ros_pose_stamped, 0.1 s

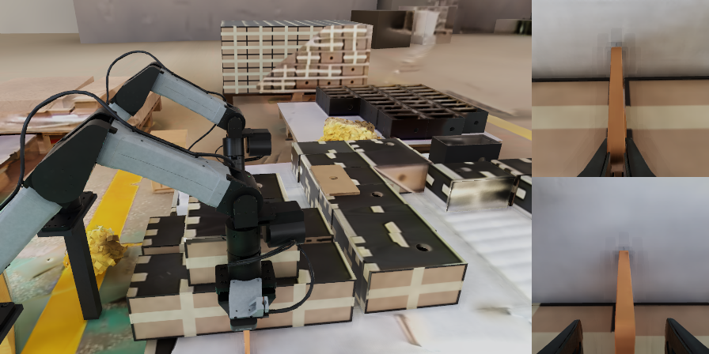R 451 -175 92, 1 1 -100, -100 -4 -1, 51. L 441 201 101, 1 -39 -92, 100 3 0, 9. Camera 436 -736 613, 8 91 -41, 100 -9 0
right_pose: {position: {x: 0.4515, y: -0.1750, z: 0.0921}, orientation: {x: -0.721, y: 0.692, z: -0.002, w: 0.007}}
right_gripper: {position: 0.0512}
left_pose: {position: {x: 0.4407, y: 0.2013, z: 0.1014}, orientation: {x: 0.683, y: 0.702, z: -0.141, w: 0.141}}
left_gripper: {position: 0.0087}

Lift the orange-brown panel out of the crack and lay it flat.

right_pose: {position: {x: 0.4492, y: -0.1745, z: 0.0824}, orientation: {x: -0.719, y: 0.695, z: 0.003, w: -0.001}}
right_gripper: {position: 0.0504}
left_gripper: {position: 0.0000}
